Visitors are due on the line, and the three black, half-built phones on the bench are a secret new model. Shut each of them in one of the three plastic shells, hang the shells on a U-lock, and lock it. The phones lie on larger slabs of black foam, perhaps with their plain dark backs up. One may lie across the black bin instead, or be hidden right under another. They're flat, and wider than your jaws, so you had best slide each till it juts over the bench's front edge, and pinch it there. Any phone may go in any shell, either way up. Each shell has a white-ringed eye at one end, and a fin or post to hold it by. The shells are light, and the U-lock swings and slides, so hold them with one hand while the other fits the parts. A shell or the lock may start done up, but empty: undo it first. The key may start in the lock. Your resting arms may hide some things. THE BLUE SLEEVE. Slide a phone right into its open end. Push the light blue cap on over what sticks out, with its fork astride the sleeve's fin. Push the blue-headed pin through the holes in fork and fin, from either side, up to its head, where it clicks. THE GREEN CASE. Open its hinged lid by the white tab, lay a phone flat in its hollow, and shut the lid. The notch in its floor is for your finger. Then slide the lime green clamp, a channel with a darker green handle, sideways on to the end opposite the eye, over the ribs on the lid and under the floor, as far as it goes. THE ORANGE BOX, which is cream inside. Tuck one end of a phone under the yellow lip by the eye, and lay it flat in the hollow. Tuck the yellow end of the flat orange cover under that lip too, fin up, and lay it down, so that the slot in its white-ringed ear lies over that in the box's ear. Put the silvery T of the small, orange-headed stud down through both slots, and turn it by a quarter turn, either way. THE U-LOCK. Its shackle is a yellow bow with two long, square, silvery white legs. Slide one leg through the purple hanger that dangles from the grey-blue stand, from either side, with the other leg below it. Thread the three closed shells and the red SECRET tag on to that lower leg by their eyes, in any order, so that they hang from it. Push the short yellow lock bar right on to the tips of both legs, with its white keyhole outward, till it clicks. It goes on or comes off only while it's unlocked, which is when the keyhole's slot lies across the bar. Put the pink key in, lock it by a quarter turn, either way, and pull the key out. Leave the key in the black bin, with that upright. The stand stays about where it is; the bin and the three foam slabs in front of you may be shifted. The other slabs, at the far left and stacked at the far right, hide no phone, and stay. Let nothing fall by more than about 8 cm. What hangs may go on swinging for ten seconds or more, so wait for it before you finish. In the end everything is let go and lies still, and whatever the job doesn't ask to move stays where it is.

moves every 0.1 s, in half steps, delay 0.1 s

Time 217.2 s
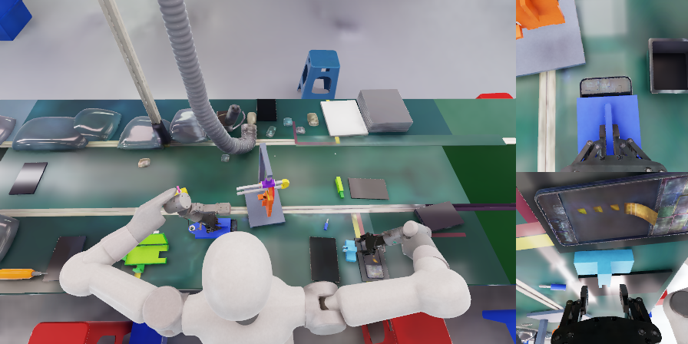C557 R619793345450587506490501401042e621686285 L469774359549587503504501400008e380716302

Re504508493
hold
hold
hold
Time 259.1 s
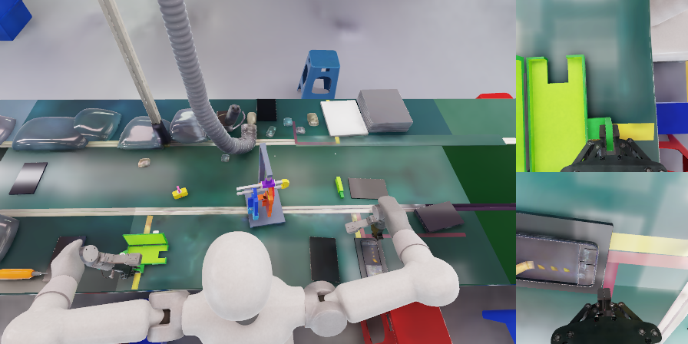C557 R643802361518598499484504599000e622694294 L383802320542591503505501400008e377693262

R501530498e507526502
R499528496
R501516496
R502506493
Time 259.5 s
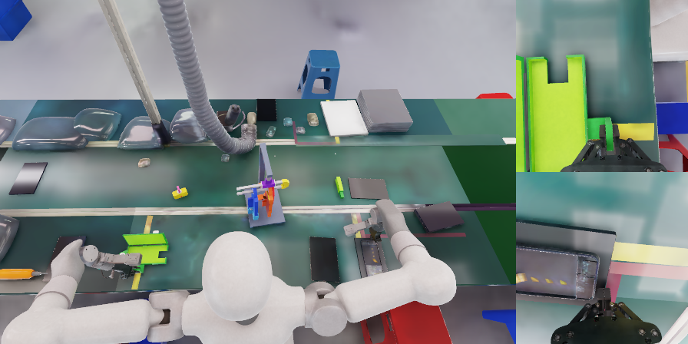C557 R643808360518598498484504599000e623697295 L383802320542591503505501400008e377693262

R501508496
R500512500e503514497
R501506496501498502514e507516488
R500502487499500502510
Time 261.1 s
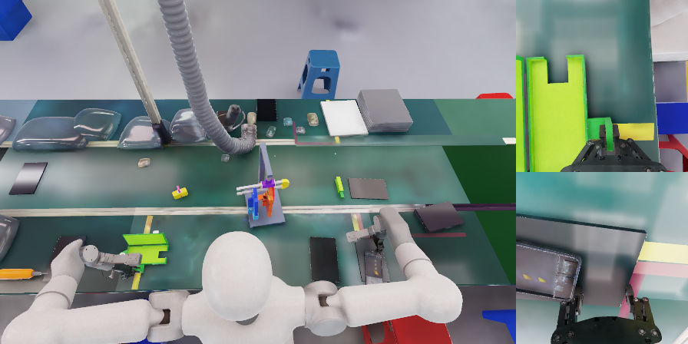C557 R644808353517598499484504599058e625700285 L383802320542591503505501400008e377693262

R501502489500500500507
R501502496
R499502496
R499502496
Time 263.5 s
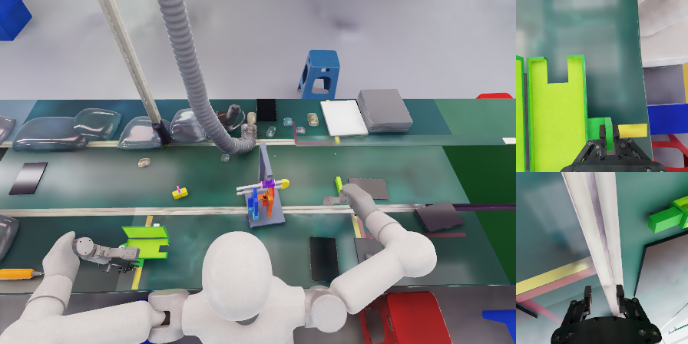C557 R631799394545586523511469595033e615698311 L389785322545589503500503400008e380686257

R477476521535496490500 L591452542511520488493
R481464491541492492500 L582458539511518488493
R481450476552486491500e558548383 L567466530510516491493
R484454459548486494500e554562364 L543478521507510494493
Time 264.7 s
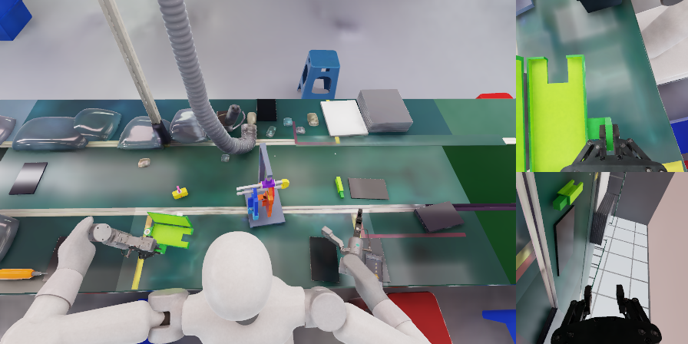C557 R621774377535516592480405525033e620726248 L411774332554584502484513402008e378690258

R503458430545484491500
R510468420536486489500
R513478415528486488500
R518488405514486485500
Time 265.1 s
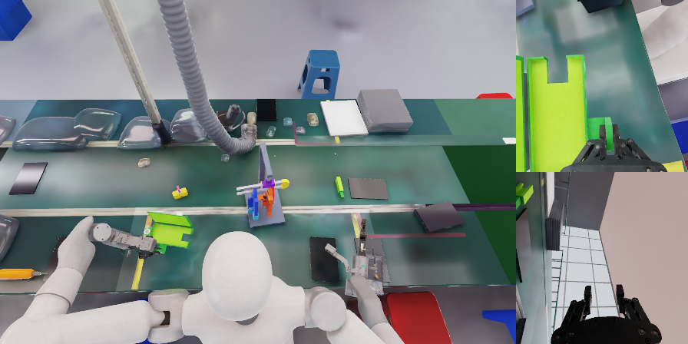C557 R619764363522482596473404489033e611731233 L411774332554584503484514402008e379689258

R522496398505488482500e451472439
R528502380500486479500e441468434
R534500365498486480500
R534502365496488478500
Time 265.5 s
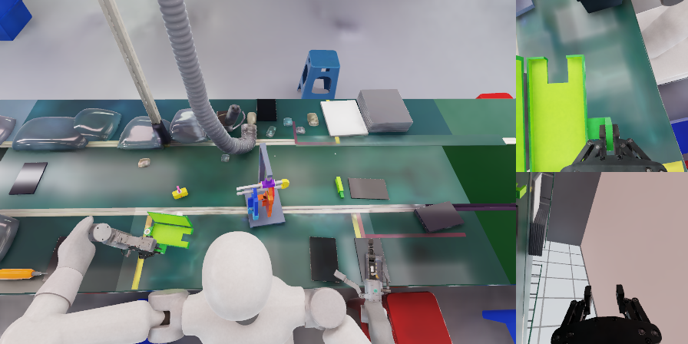C557 R622763338505473596464410477033e600725220 L411774332554584503484514402008e379688259

R529504371495486476500e454478463
R526508390495488483500e453502468
R529506406499496488500
R519518430499498496500
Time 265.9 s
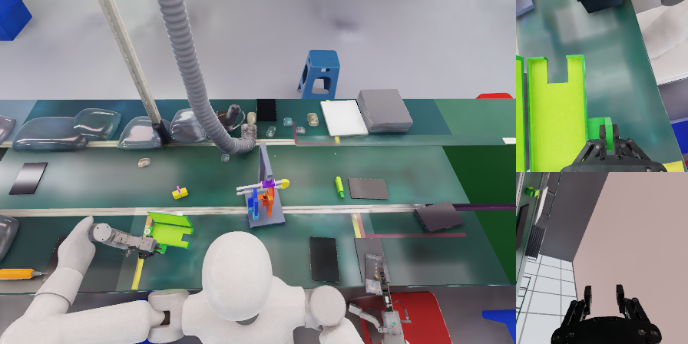C557 R626764315493476597456414476033e593720214 L411774332554584503484514402008e379688259

R516532441495502504500
R518544453495512512500
R517560464495516518500e445556491
R511592472491520532500e444562495
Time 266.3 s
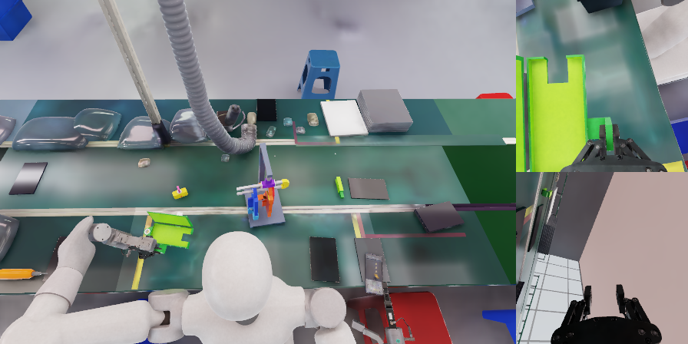C557 R628773302496481598460410481033e583728210 L411774332554584503484514402008e379688259

R513608473489530541500
R508608477489526541500
R506600477490522536500
R506580484492520529500e468534505
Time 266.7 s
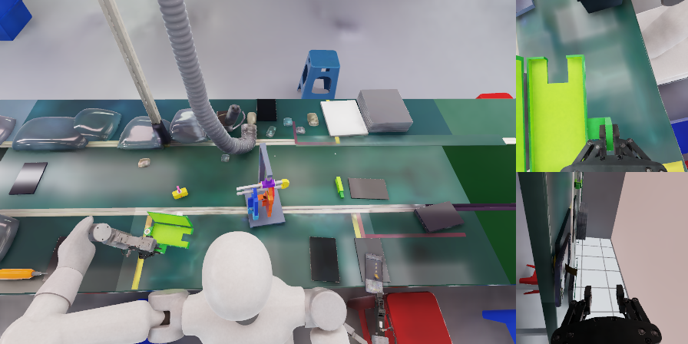C557 R630794296518491598484401494033e574738209 L411774332554584503484514402008e379688259

R504564486492516523500e470528505
R505540490496510514500
R505524494498506509500
R503510497
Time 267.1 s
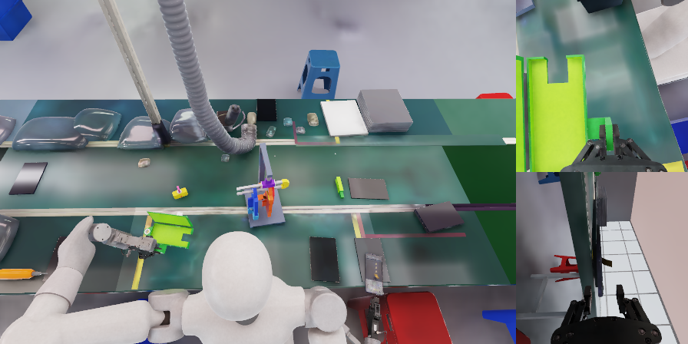C557 R631806294528500596499400500033e570742210 L411774332554584503484514402008e379688259

hold
hold
R504498499
R504498499
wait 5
R501500510
R502500520
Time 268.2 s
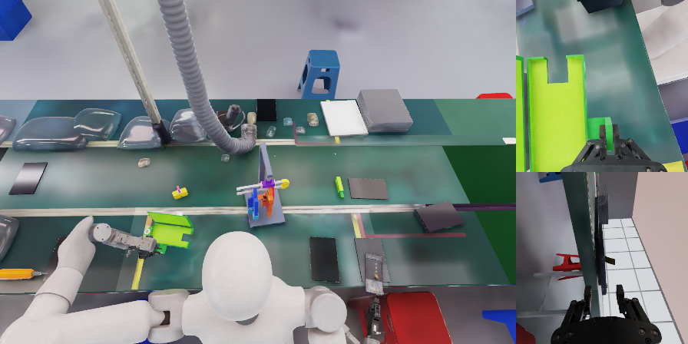C557 R631807294529500596501400500033e569743210 L411774332554584503484514402008e379688259

R503496532500502500500
R505496540
R504496536
R507496531
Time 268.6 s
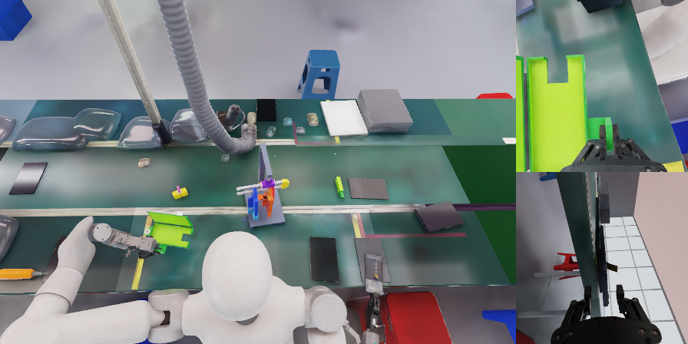C557 R632807300530501595501400501033e569744211 L411774332554584503484514402008e379688259

R508496527e522498504
R507496523e522496504
R498500513499498498468
R499500504500500500468
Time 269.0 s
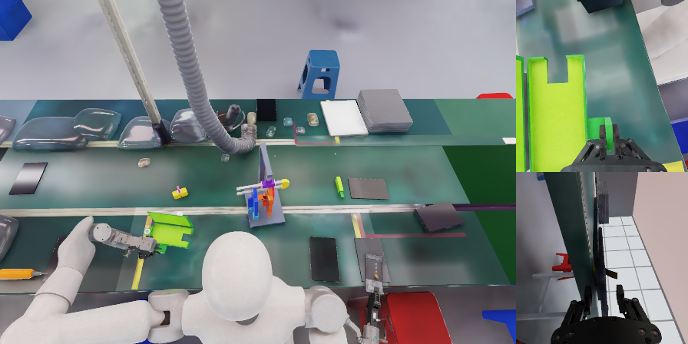C557 R633807304530500595501400500026e572745212 L411774332554584503484514402008e379688259

R499500502500500500481
R499500502500500500494
R497500503500500500494
R497500503500500500494
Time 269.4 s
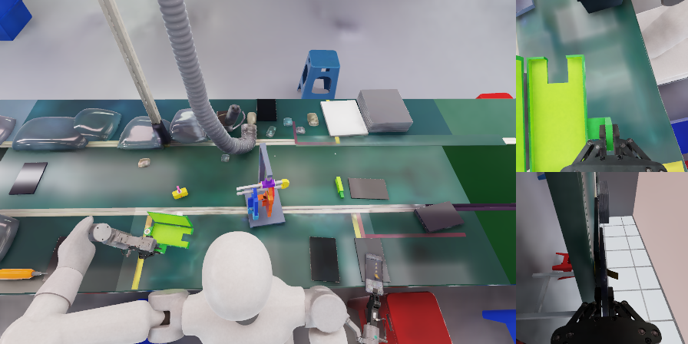C557 R633807305530500595501400500007e572745212 L411774332554584503484514402008e379688259

hold
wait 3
R500486500
R500472500
R498462501500496500494
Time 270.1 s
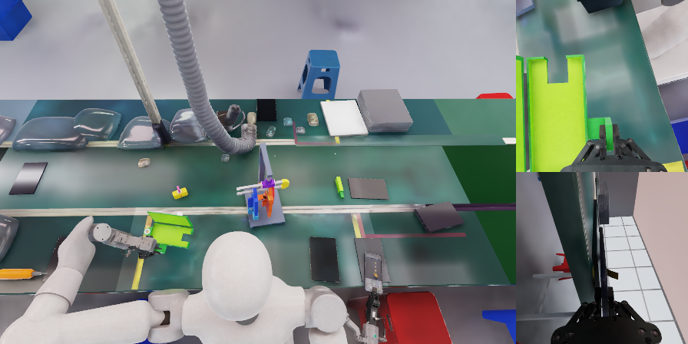C557 R633806305530501595501400500007e572744211 L411774332554584503484514402008e379688259

R492460502500494500494
R473468516500482500494
R458476527501474502494
R434474546501458504494
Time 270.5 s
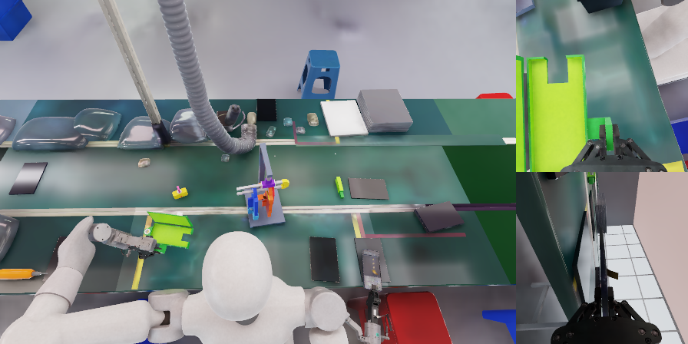C557 R629799308522501598502400500007e574739210 L411774332554584503484514402008e379688259

R412472557502446506494
R397468569502438506494
R386468575502432508494
R384464573502430508494
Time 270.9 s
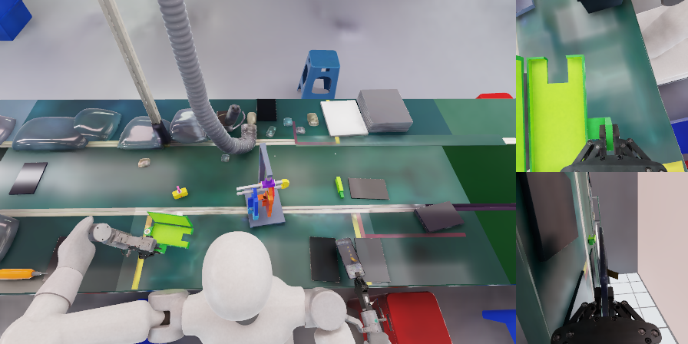C557 R609794320482500598506400502007e586736214 L411774332554584503484514402008e379688259

R388464572504432507494e580514562
R390460557509432502494e576514569
R392452544512434499494
R392448523515434496494
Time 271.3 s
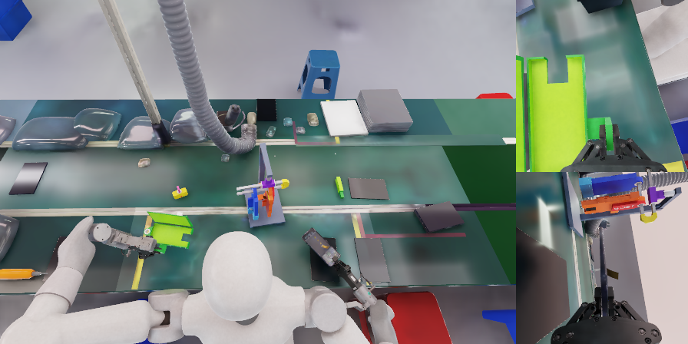C557 R585787332437496577508400502007e603737227 L411774332554584503484514402008e379688259

R389444511519432494494
R391444505521430494494e573476608
R390442503523430493494e572466625
R398448499521436492494
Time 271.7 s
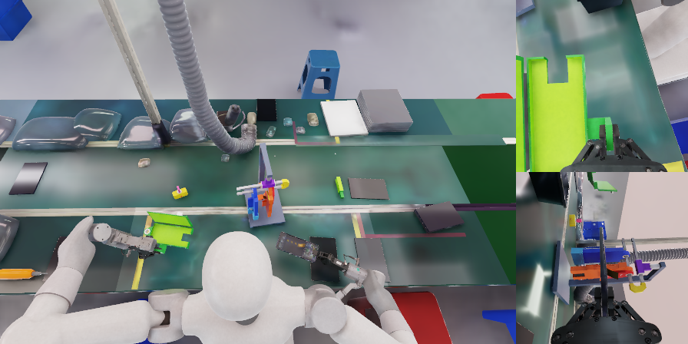C557 R562776334407492537505400492007e617734246 L411774332554584503484514402008e379688259

R406450500519442493494
R419454501517448493494
R427458500515452494494e510496599
R424460503513460496494e495532574
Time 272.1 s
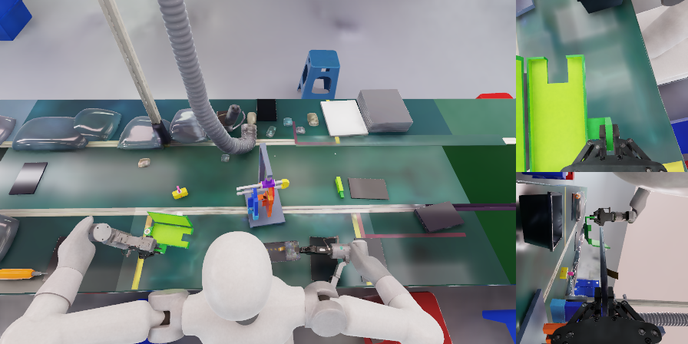C557 R543768333400496496505402483007e624732269 L411774332554584503484514402008e379688259

R419460509515464496494
R412466511512478497494
R408470514506490498494
R405482509499502496494e481536526
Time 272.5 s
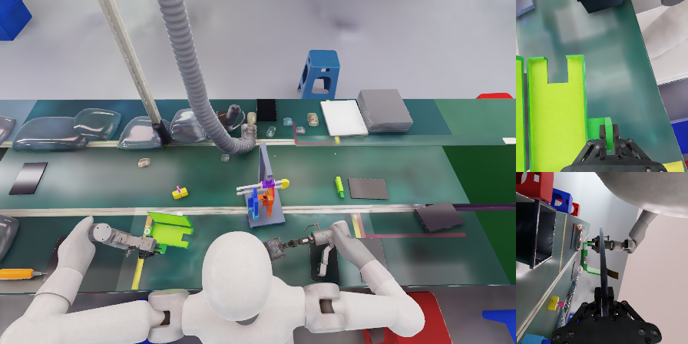C557 R526763334403502475504403478007e621742280 L411774332554584503484514402008e379688259

R401488512497512497494e489516520
R392500508494516493494
R379498508494518493494
R369496507491520492494e472538531
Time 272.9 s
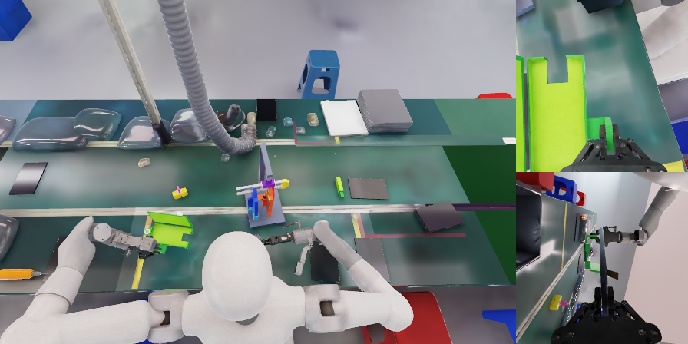C557 R507762337401505484499402481007e617748284 L411774332554584503484514402008e379688259

R363496509491522492494e456552536
R360496507492522494494
R359490508491522496494
R358488506490522495494
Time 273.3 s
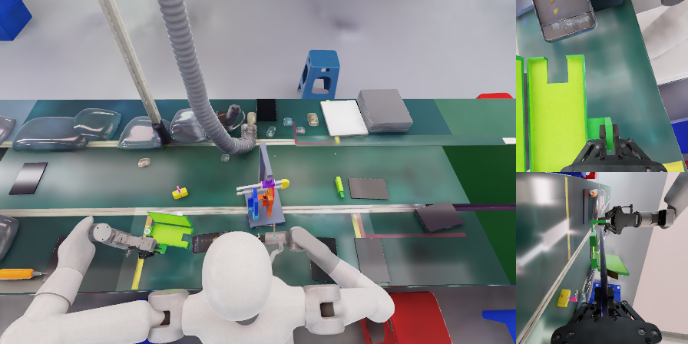C557 R476764341401513504487401489007e605761291 L411774332554584503484514402008e379688259

R358488506490522495494
R366488506493520496494
R376490505493520496494e368554520
R399494504493516498494e389536511
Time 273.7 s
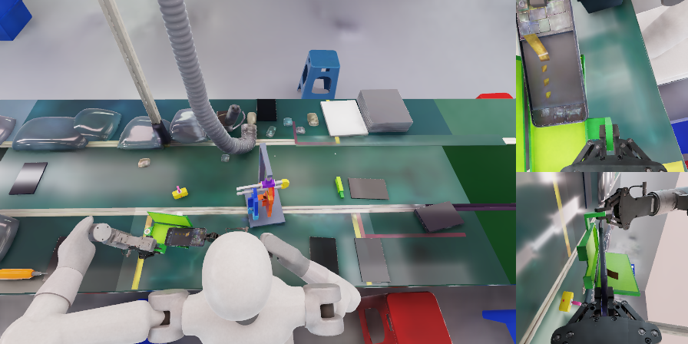C557 R448763344404520520479402498007e583775298 L411774332554584503484514402008e379688259

R417492501494512500494
R447500505495508497494
R467496501
R487500504
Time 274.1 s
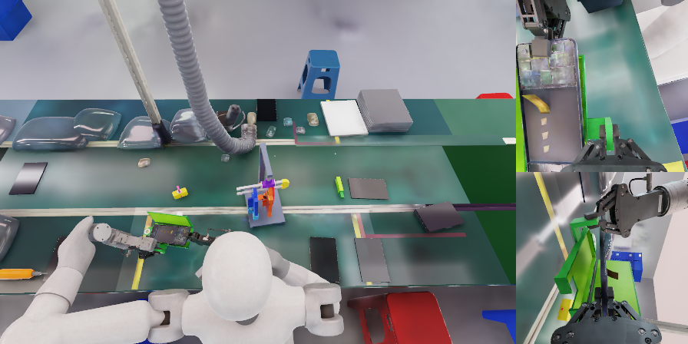C557 R434763344406522527478403504007e566780300 L411774332554584503484514402008e379688259

R496498501
hold
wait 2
R501508504502502499494
R502520506
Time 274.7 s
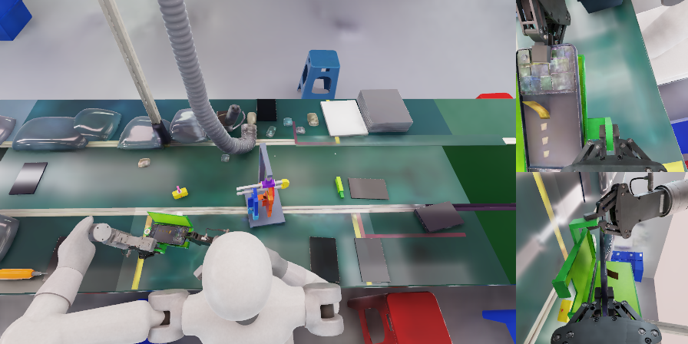C557 R433763345406522527478403504007e565780301 L411774332554584503484514402008e379688259

R503526503501502498494
R506528505
R504514507
R504508513
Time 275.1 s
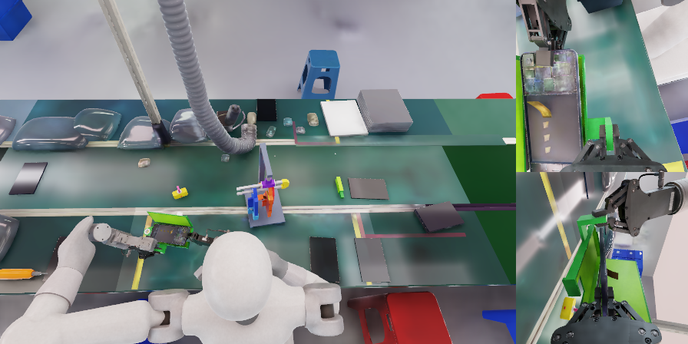C557 R433767346407523528477403503007e566780300 L411774332554584503484514402008e379688259

R503506510508498500494
R504506505518496497494
R503510503520496496494
R501510502518498497494
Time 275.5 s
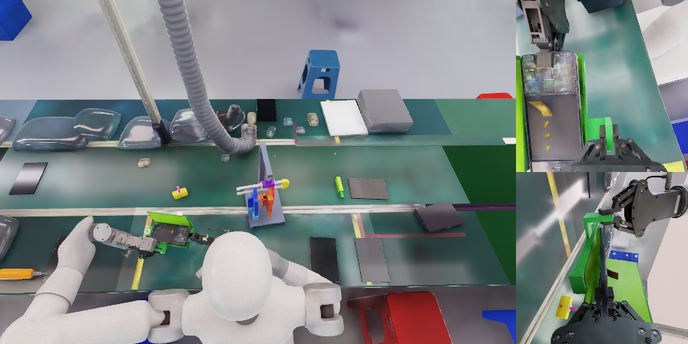C557 R433768347407522528476403495007e567779301 L411774332554584503484514402008e379688259

R494512502508500500494
R488512503501500504494
R493514504500498508494
R501520502501498510494
